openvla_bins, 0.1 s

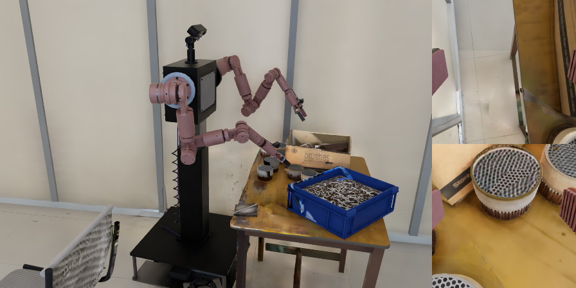R 350 91 1962, 70 53 47, 36 31 -88, 81. L 535 -152 2330, 55 83 11, -32 33 -89, 81. Base. Camera 856, 0 -94 -34

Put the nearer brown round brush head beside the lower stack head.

128 129 127 127 128 128 254 128 128 128 128 128 128 255 128 128 128
